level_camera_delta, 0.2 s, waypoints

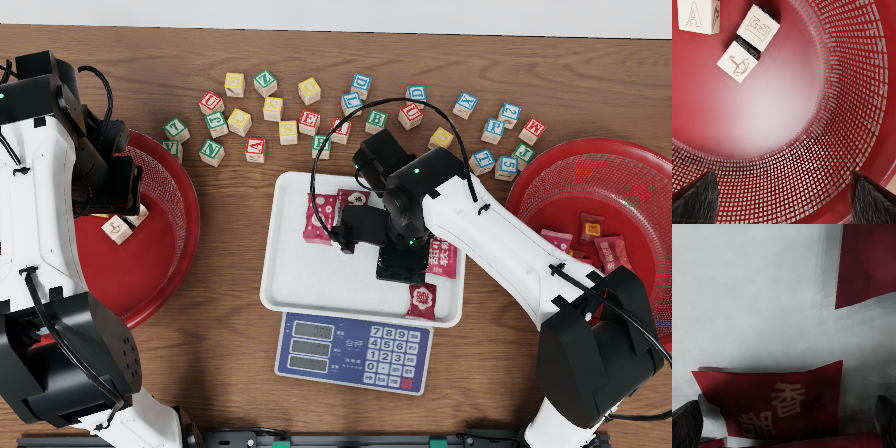R 127 815 262, 2 100 -1, 14 1 99, 82. L -276 728 292, 0 100 -1, 100 0 1, 62. Camera 913, 4 94 35, 100 -4 0

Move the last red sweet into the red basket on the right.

R501507495498498500487 L500500500500500500499
